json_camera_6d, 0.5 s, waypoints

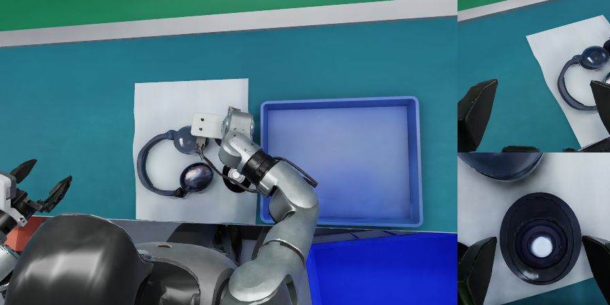R 4 -41 858, -10 4 99, 20 -98 6, 70. L -343 38 705, 44 -68 58, 90 37 -25, 82. Camera 850, -20 -9 -98
{"right": {"position": [0.004, -0.041, 0.858], "rotation": [-0.974, -0.208, -0.090, 0.203, -0.977, 0.060], "gripper": 0.070}, "left": {"position": [-0.343, 0.038, 0.705], "rotation": [0.044, -0.634, -0.772, 0.897, 0.365, -0.248], "gripper": 0.082}}

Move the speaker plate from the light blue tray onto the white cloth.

{"right": {"position": [0.002, -0.041, 0.855], "rotation": [-0.976, -0.197, -0.098, 0.191, -0.980, 0.061], "gripper": 0.077}, "left": {"position": [-0.343, 0.038, 0.705], "rotation": [0.045, -0.633, -0.772, 0.897, 0.365, -0.248], "gripper": 0.082}}
